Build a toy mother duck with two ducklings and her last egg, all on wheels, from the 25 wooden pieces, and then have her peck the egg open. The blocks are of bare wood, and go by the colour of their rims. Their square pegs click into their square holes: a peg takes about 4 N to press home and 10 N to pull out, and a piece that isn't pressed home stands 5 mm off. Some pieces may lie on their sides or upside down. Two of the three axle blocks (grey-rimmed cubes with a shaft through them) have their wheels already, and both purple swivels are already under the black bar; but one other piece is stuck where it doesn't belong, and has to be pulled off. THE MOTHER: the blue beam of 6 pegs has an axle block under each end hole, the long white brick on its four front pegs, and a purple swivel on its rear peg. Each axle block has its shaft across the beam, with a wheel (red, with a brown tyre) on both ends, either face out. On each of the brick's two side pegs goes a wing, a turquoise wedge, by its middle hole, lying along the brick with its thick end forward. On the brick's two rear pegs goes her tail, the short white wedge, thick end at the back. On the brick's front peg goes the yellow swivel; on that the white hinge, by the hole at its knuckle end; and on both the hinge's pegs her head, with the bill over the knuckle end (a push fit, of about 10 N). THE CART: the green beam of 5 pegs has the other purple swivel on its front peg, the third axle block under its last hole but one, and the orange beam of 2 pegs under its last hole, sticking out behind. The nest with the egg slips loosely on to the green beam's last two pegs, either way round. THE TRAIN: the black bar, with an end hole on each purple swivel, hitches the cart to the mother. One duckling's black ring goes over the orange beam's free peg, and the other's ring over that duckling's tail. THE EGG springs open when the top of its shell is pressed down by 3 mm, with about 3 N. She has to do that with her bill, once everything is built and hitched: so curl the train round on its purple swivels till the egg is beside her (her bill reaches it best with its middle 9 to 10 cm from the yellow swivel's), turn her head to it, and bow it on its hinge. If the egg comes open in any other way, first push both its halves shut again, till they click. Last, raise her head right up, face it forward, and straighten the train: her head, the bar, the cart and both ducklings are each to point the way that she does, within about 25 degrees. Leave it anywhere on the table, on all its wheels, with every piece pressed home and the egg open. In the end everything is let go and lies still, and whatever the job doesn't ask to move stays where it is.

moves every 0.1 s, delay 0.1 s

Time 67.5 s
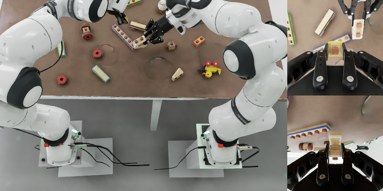C569 R501767425427564477530500405032e589663347 L479743439529594518525511404030e403659324

R522500459503513493490 L495514472499516500490
R516499465502511494490 L495510476499513499490
R517497462502511493490 L494512474499515499490
R518496461502512493490 L494515471498517500490
R515495465502511494490 L494514471498517500490
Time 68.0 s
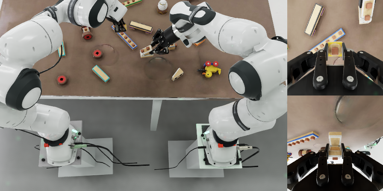C569 R509770413431571487518500402032e589658329 L477751433528595512508511401030e403659323

R513495469502510495490 L494519468498520500490
R510494474502508496490 L493522465498522500490
R505493483501506498490 L492527462498525501490
R500493490501504499490 L491529460498526501490
R496492496 L491529460498527501490
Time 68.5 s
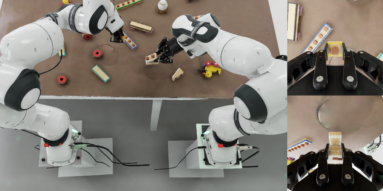C569 R515771403435576495509501400032e590657313 L474762424524597503482508402030e403659323

R493492499 L492529460498527501490
R492492500 L492529461498527502490
R492492499 L492529461498527502490
R492493499 L492529466499524502490
R494493500 L493527472499521501490
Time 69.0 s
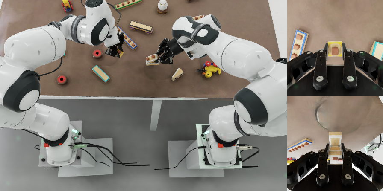C569 R515770402435576496508501400032e590657311 L471775411518598493450503413030e402659323

R496495501 L495520481500516501490
R498497502 L497518489501511500490
R499499502 L499517495501508499490
L500518498502507499490
L501515500501505499490
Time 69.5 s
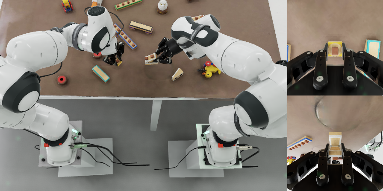C569 R514769402435576497507502400032e590657309 L468782403515598489437500422030e403659323

L503514501501504499490
L504513502501503499490
L504513503501503499490
L504514503501503499490
L503511503501503499490
